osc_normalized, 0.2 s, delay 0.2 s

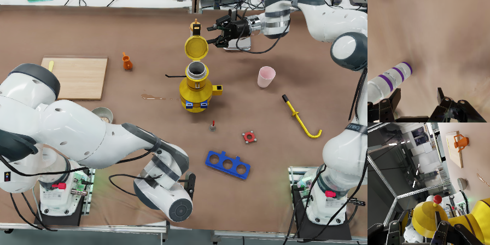R 562 -61 258, -38 92 11, -33 -3 -94, 51. L -2 127 82, 48 25 -84, -88 13 -46, 67. Camera -285 17 1158, 44 2 -90, 3 -100 -1

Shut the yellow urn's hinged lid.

[0.000, 0.000, 0.000, 0.000, 0.000, 0.000, -0.22, 0.000, 0.000, 0.000, 0.000, 0.000, 0.000, -0.59]
